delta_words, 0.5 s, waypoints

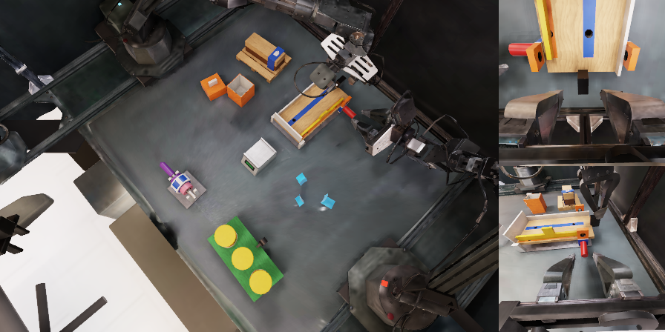R 299 753 372, -60 41 69, 77 6 64, 34. L 254 719 481, 12 99 12, -67 -1 74, 45. Camera 793, -1 96 29, 100 1 0

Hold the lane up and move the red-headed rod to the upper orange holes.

R left 15 down 22 away 21 tipaway 0 L down 28 ccw 1 close 15
